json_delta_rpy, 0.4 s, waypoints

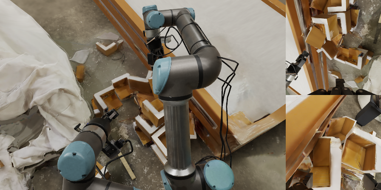R 583 -441 320, -52 22 -83, -30 86 41, 88. L 396 -26 559, 51 -50 -70, 12 85 -52, 0. Camera 57 83 1257, 40 -32 -86, -62 -78 0

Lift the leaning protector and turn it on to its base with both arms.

{"right": {"position": {"x": 1.2, "y": 0.0, "z": -5.0}, "rotation": {"roll": 0.2, "pitch": 0.7, "yaw": 0.5}}, "left": {"position": {"x": 0.1, "y": 0.7, "z": 0.2}, "rotation": {"roll": 0.0, "pitch": 0.3, "yaw": 0.3}}}
